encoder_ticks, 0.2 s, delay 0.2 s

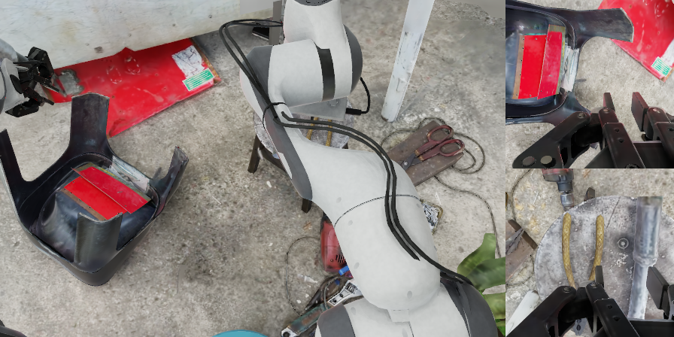R joints 36 26 -14 -73 3 97 21, 620 -8 360, 0 -4 -100, -2 100 -4, 45. L joints 30 -17 -6 -121 -13 118 128, 507 488 429, 31 -5 -95, 94 -16 31, 24. Camera 82 -26 1226, 41 9 -91, 22 -97 0
2460,2346,1893,1222,2084,3157,2289,45,2395,1860,1981,676,1900,3390,3500,24

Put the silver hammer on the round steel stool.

2460,2352,1893,1231,2085,3153,2294,45,2395,1860,1981,676,1900,3390,3500,24
